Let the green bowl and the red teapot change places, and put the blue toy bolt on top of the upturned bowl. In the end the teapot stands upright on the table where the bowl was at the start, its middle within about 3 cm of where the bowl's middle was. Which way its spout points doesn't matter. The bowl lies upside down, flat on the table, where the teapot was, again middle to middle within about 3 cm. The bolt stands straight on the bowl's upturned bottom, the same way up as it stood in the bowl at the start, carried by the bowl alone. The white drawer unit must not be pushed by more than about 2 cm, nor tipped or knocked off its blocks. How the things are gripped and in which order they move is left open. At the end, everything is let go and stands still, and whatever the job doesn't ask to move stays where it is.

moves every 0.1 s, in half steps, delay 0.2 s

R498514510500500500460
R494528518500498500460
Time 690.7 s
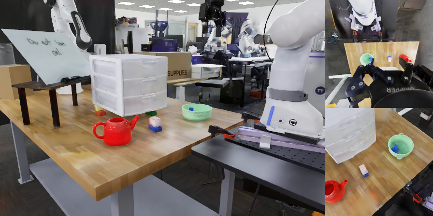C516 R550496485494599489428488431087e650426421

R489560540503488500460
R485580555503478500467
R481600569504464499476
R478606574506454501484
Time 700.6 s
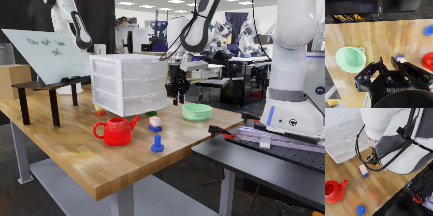C516 R521565497504600503425505434035e590414463

R533498589500510500500
R524512565
R509530527
R500536510
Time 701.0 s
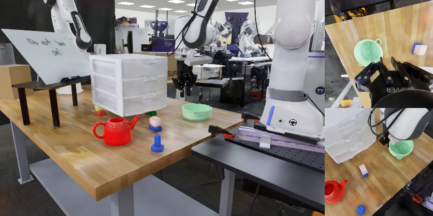C516 R530563518505600504418507443035e592414467

R497522500
R497506500
hold
hold
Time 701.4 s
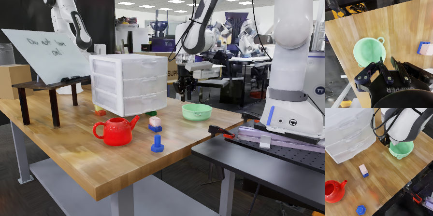C516 R531568521505600504419507442035e588416471

hold
hold
R500516500
R503530500
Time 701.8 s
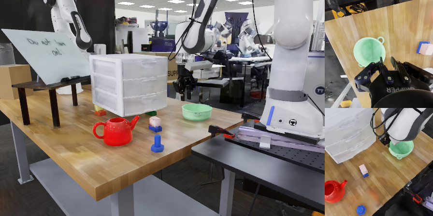C516 R531567521505600504419506442035e587416471

R501558502
R503572503
R501568504
R499552506
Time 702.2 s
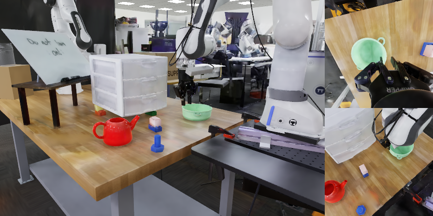C516 R532575521505600503419506442035e583418474

R497532503
R497526503
R497514503
R497504503
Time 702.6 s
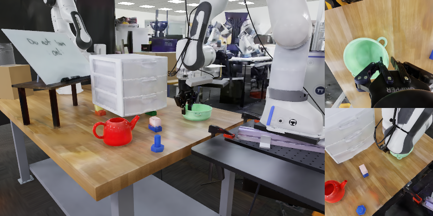C516 R532585521505600504419506442035e575424479

hold
hold
hold
hold
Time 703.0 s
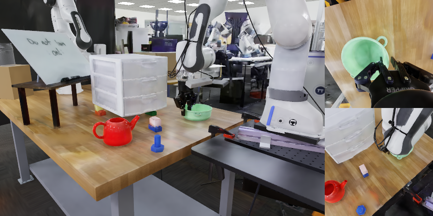C516 R532586521505600504419506442035e574425480

R500500500500500500464
R500500500500500500464
R500500500500500500467
R500500500500500500476
R500500500500500500485
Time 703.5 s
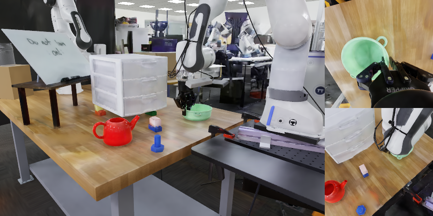C516 R532586521505600504419506442023e574425480

R500500500500500500492
R500500500500500500492
R500500500500500500492
R500484500
R500466500
R498446488
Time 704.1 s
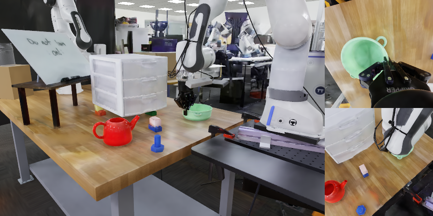C516 R532586521505600504419506442008e575424479

R497440480
R479460442502506499492
R466482417502512499492
R453498384502516499492
